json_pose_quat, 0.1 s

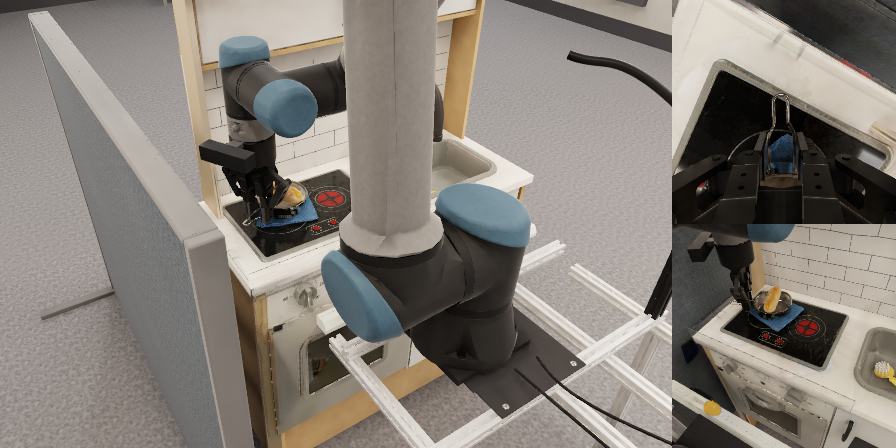R 388 129 110, -1 -1 -100, 89 46 -1, 21. Camera -386 464 692, 68 -44 -59, -54 -84 0
{"arm": {"position": [0.388, 0.129, 0.110], "rotation": [0.001, -0.517, -0.856, 0.004], "gripper": 0.021}}

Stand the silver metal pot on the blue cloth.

{"arm": {"gripper": 0.061}}
